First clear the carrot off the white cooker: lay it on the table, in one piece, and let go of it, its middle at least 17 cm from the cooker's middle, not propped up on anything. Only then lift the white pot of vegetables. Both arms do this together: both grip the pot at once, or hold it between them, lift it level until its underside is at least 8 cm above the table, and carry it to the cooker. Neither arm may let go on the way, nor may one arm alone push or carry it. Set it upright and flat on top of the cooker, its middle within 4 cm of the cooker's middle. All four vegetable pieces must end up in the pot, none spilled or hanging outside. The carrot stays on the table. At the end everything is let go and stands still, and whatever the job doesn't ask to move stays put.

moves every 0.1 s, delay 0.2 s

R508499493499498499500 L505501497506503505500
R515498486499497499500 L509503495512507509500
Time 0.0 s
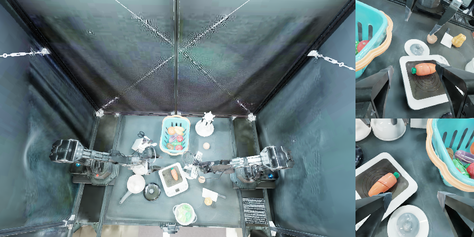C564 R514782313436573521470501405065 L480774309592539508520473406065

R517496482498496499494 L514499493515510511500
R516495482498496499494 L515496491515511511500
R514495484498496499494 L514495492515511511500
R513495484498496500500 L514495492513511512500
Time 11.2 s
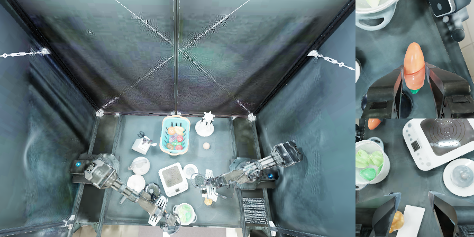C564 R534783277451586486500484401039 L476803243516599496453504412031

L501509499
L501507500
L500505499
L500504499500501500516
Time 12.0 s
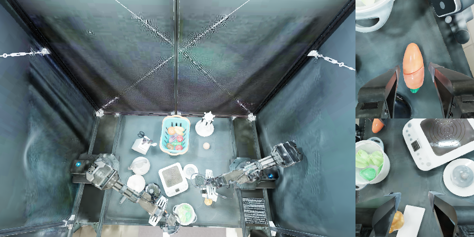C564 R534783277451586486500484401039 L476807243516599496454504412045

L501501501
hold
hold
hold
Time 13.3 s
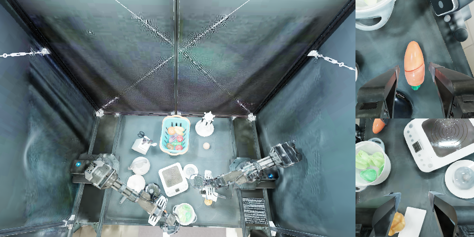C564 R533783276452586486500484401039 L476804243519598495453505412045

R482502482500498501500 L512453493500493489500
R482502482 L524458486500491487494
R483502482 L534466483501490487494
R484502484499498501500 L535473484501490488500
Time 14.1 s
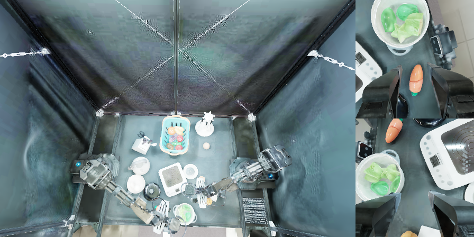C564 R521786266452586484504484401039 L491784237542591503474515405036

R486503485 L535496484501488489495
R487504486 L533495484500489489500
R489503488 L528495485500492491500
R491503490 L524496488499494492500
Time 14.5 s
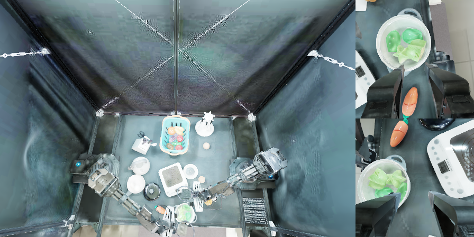C564 R517788261452586484504484401039 L502786232550586512490520402031

R492502491 L521496490499495493500
R493501492500499501500 L518494491498496494500
R495501492 L515494492498496495500
R495499493 L512493493498497495500
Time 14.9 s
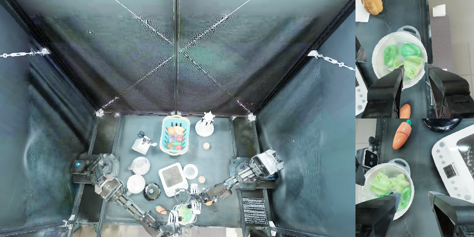C564 R514791259452586484504484401039 L510788228555582516499520402030

R496499494 L511492493499497495500
R496499494 L511491493499497495500
R496499495 L510492493498497496500
R496498494 L509492495498498496500
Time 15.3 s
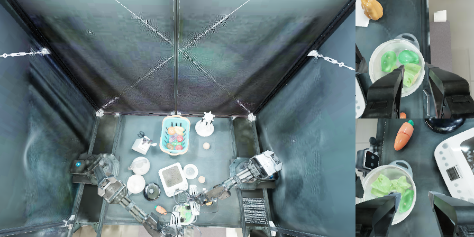C564 R513792258452586484504484401039 L513788227557580518502520402030

R497497496 L507490495498498496500
R499497496 L505490497499499497500
R499497496 L504491497499499498500
R499497497 L503490497
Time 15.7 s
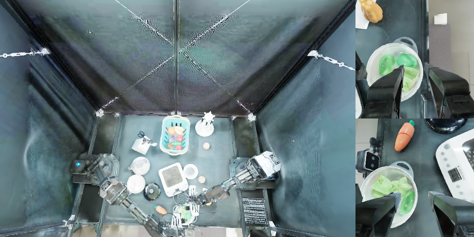C564 R512792257452586484504484401039 L515789226558579518504520402030

R499497497 L503489497498499497500
R499497498 L503490497498500498500
R499497498 L502492497
R499498499 L502491499
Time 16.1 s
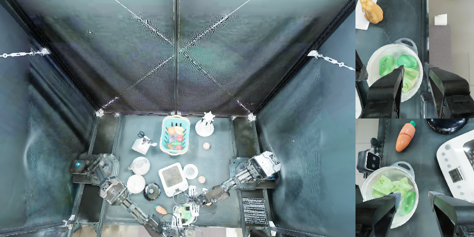C564 R512792257452586484505484401039 L515789226558579519505519402030

L501493499
L501495499
L500496500
L501496500
L500496499
L501495500
L501496500
L500497500
L500497500
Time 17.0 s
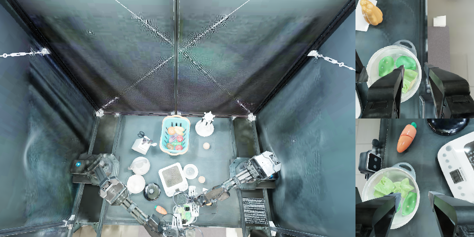C564 R512791256452586483505484401039 L515787225559579518505518402030

hold
hold
L500502501
hold
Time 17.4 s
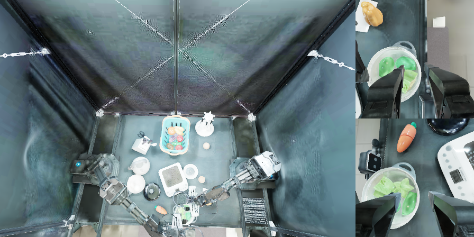C564 R512791256452586484505484401039 L516786225559579517505518402030

L500502501
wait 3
R500510500 L499510499
R501519501 L497520498
R502524501 L497526499
R504526502 L495529500
R505522502 L495526500
R505519502 L495528502503500502500
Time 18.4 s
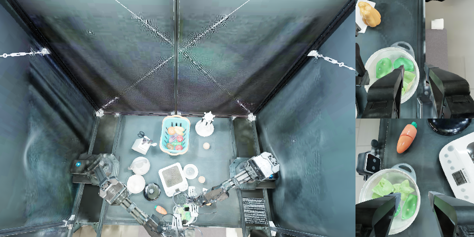C564 R511795256450585483505483402039 L516788224561578516505516401030

R505517502 L495529503503499502500
R505517503 L495530503503500503500
R506517503 L495529503502500503500
R505517502 L495528503502500503500
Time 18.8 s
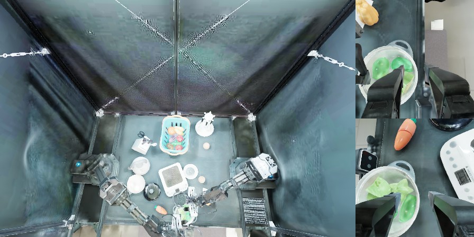C564 R511799256450585483505483402039 L516791224562577516506516401030

R505517502 L495529503503500503500
R505514503 L496526503503500503500
R506511503 L495522503503499503500
R505508503 L495521503502499503500
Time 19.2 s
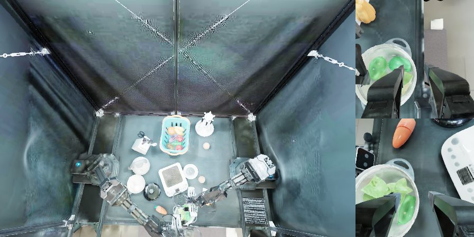C564 R510802256450585483505483402039 L516794224562577516505516401030

R506508503 L495518503502500502500
R506508503 L495518503502500502500
R506508503 L496517504502500503500
R504507503 L497513502
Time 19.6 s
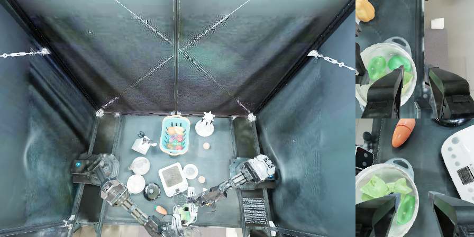C564 R511802256450585483505483402039 L515796224561577516505517402030

R502504501 L498510502
R501502501 L498506502
L499502501
hold
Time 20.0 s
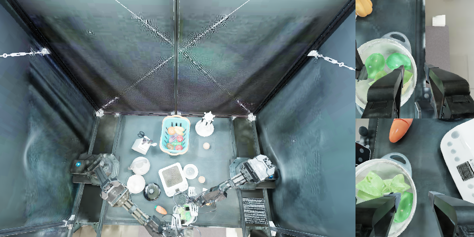C564 R512804256451586483505484401039 L515799224560578517505518402030

hold
hold
hold
hold
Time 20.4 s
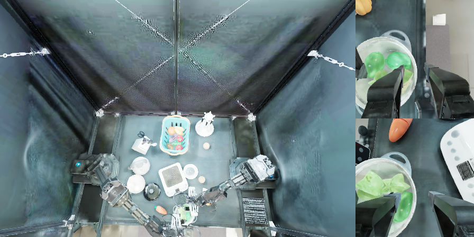C564 R512804256451586483505484401039 L514799225559578517505518402030

R499499500500499500484
R500500500500499500484 L500501500
R499500501500500500468 L501499501500500499470
R499500501500500500476 L500499500500500499470
R499500501500500500489 L500499500500500500483
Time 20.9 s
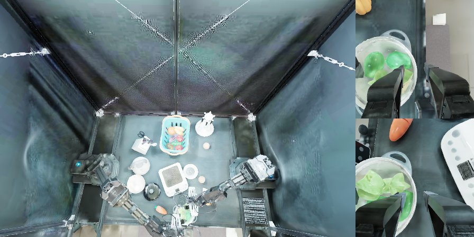C564 R512804256452586483506484401018 L514799225559579517505518402024

R500500501500500500495 L499500500500500500493
R500500500500500500495 L500499500500499500493
R500500499500500500495 L500499500500500500493
R500488500 L500487500
R499476500 L500475500
R499456500 L500455500
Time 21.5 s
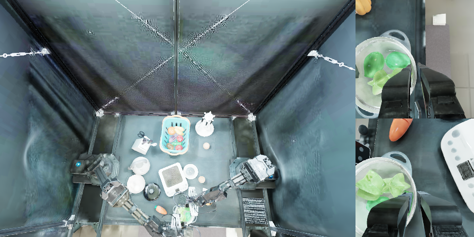C564 R512804256452586483505484401006 L514800225560578517505518402008

R495437498 L503435498
R493431503498501503495 L501428504497500497494
R491433510498502503495 L498427510497501497494
R488451522498503503495 L494446523497502497494
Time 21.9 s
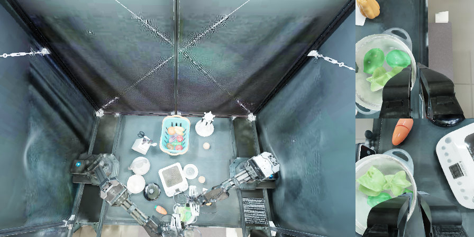C564 R513793257454588485505485401006 L513790225557579520504521402007

R485467533499504503495 L491462533498504497494
R484480537499504503495 L490476537499504497494
R485486539499505502495 L490481539498504497494
R484489540499505503495 L489484539498505497494
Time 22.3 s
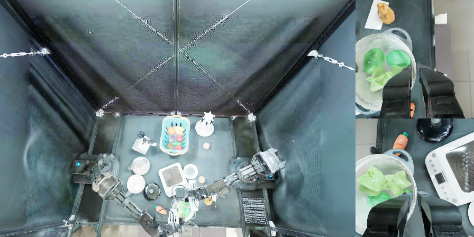C564 R510780266453587485502484401006 L509777234558580517501520402007

R485490539499505503495 L489485539499505497494
R484490540500505503495 L489486540499505497494
R485491540500505502495 L489486541499505497494
R485491538500505502495 L490487539499505497494
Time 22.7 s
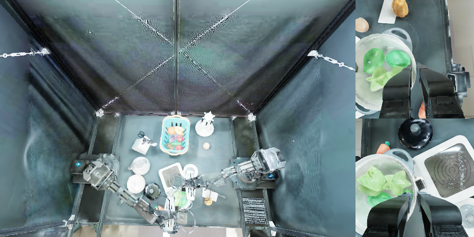C564 R507780278453587487498484401006 L505776246559580514497519402007

R484493538500504502495 L489489539499505497494
R483495539499505502495 L488492539499505497494
R484496538500505502495 L489492538499504498494
R485506534500504502495 L491501535499504497494
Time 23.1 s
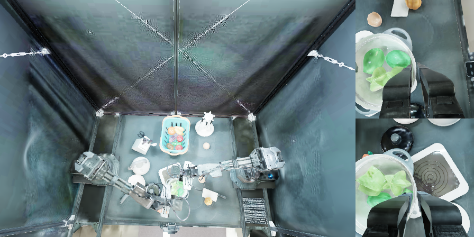C564 R504779291451587489492484402006 L499775259559580510492519402007

R486516532500504501495 L492512532499504497494
R488520527500503501495 L494515528499503497494
R491521517 L498518518499502498494
R494521508 L501517508
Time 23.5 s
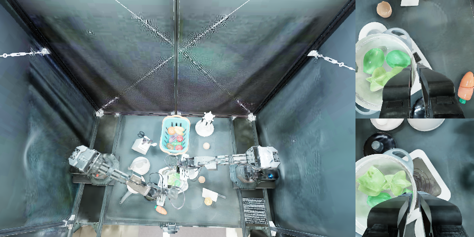C564 R500784304451587492488484402006 L494780272560580507487518402007

R496519503 L504516503
R498518502 L505515502
R499515502 L506513502
R499509502 L506507503
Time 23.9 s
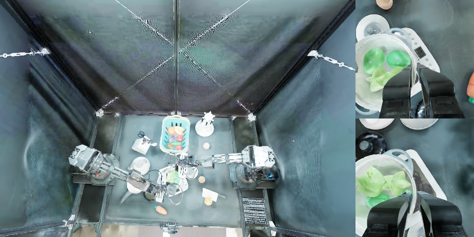C564 R499789305450586492487484402006 L493785274560580506487517402007

R499508502 L506505502
R498508501 L506506502
R499510501 L505509502
R499509501 L506507502
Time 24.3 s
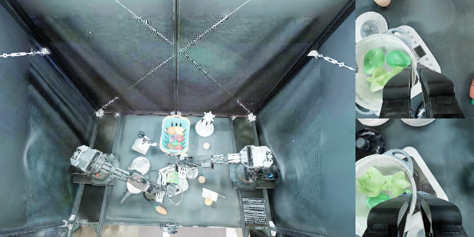C564 R498793305450586492487484402006 L493788274560580506487517402007

R499509502 L506508502
R499507501 L505505502
R499505501 L505503502
R499503501 L505502502
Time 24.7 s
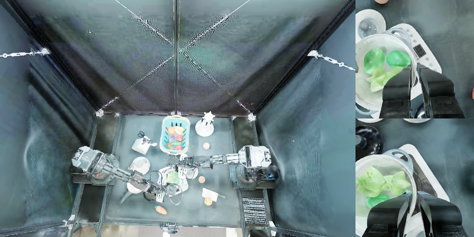C564 R498796305450586492487484402006 L493791274561579506488517402007

R500503501 L505501502
R499503501 L504501503
R499503501 L505501502
R499503501 L505501502
R499503501 L505501502
R499502502 L505501502
R499502501 L505501502
R500503501 L505501502
R499502502 L505501502
R500503501 L505501502
R499502501 L505501502
R500502500500501500521 L503501501501502499520
R501502500500501500521 L500501499501502499520
R500501499500500500516 L499503500501501499515
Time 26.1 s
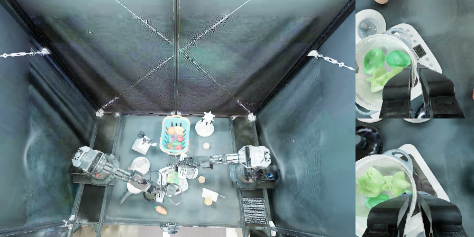C564 R498796305449586492487484402008 L494791274561579506487517402009

L498503500
R501491500 L498493499
R501482501 L498484498
R505463501 L493467498
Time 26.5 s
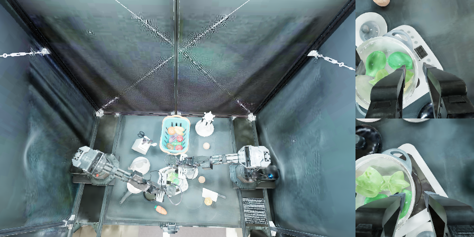C564 R499797305450586492487484402025 L494791274562578506486519403025

R507446501 L490452496
R517439502499501503500 L481447495
R526442503499501503500 L473449494
R518459504500502503500 L480467494
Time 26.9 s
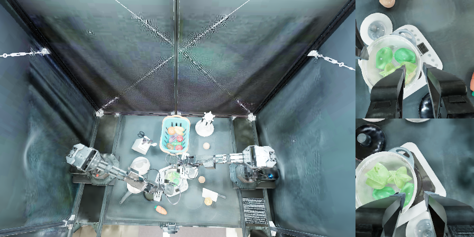C564 R503785305452587492488484402025 L489778275561579507486520403025

R510481503 L489487495
R504494502 L497499498
R501496501 L498502498
R501496500 L499502498
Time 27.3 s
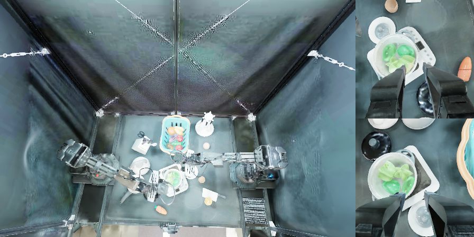C564 R508776306450586492487484402025 L484769274562578506487518403025

R501495501 L499502498
R501496501
R500497501
hold
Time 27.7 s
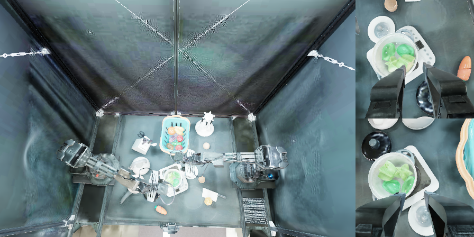C564 R508776306450586493487484402025 L484770274562578506487518403025

hold
hold
hold
hold
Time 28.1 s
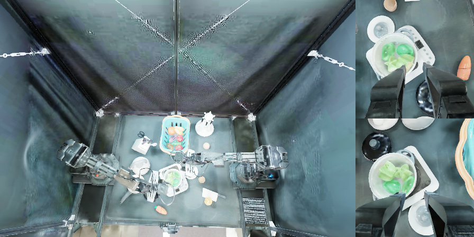C564 R508775306450586493487484402025 L484770274562578506486518403025

hold
hold
hold
hold
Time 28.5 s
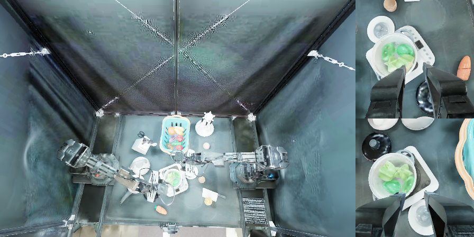C564 R508775306450586493487484402025 L484770274562578506486518403025

hold
hold
hold
hold
